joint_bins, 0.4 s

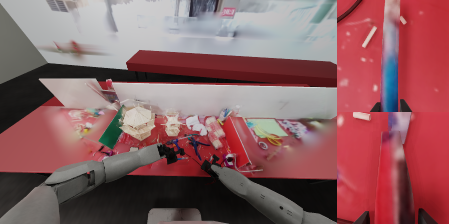R joints -6 -45 52 96 -107 3 -55, 409 -231 17, 34 -6 -94, -61 -77 -17, 38. L joints 40 37 -85 -87 24 30 27, 454 0 65, 5 -49 -87, -99 -12 1, 14. Torso joints -133. Base. Camera 158 61 904, 68 0 -73, 0 -100 0

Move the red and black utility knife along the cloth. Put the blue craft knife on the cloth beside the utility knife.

123 118 125 142 121 126 119 112 143 113 113 138 112 111 152 0 128 128 128 128
